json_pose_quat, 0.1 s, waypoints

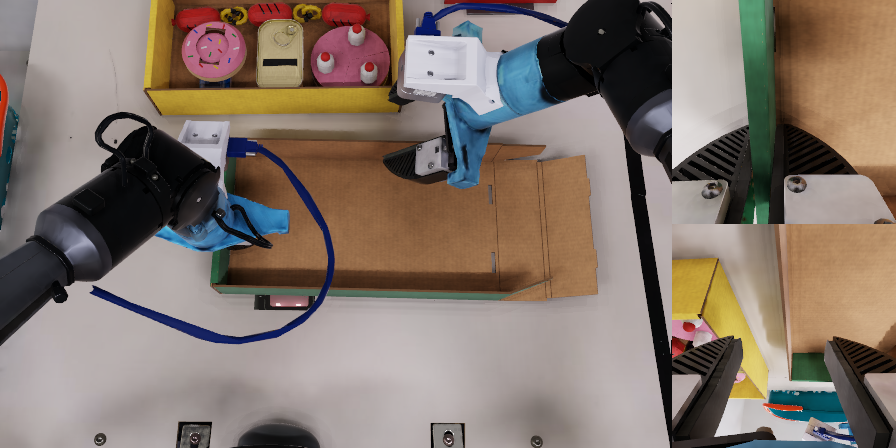R 397 -94 244, 8 61 -79, -100 8 -4, 64. L 289 108 169, 6 0 -100, -2 -100 0, 10. Camera 122 -29 834, 27 1 -96, 0 -100 -1
{"right": {"position": [0.397, -0.094, 0.244], "rotation": [0.249, -0.648, 0.690, 0.206], "gripper": 0.064}, "left": {"position": [0.289, 0.108, 0.169], "rotation": [0.002, -1.000, 0.011, -0.029], "gripper": 0.010}}

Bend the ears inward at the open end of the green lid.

{"right": {"position": [0.399, -0.108, 0.254], "rotation": [0.242, -0.580, 0.757, 0.177], "gripper": 0.096}, "left": {"position": [0.278, 0.143, 0.169], "rotation": [-0.001, -1.000, 0.010, -0.025], "gripper": 0.000}}
